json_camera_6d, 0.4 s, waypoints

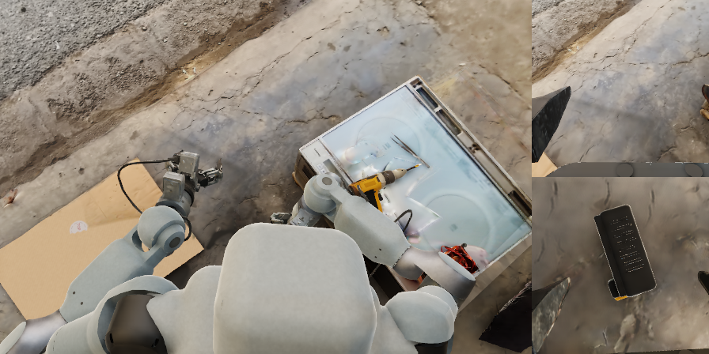R 52 198 1383, -32 53 79, -76 -63 12, 101. L -168 -58 1179, 17 -57 80, 98 20 -6, 101. Camera 1480, 1 -33 -94
{"right": {"position": [0.052, 0.198, 1.383], "rotation": [-0.562, 0.567, -0.602, -0.764, -0.634, 0.117], "gripper": 0.101}, "left": {"position": [-0.168, -0.058, 1.179], "rotation": [0.128, -0.796, -0.592, 0.977, 0.203, -0.061], "gripper": 0.101}}

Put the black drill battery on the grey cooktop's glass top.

{"right": {"position": [0.046, 0.204, 1.394], "rotation": [-0.456, 0.657, -0.601, -0.864, -0.489, 0.121], "gripper": 0.101}, "left": {"position": [-0.168, -0.058, 1.179], "rotation": [0.128, -0.796, -0.592, 0.977, 0.203, -0.061], "gripper": 0.101}}
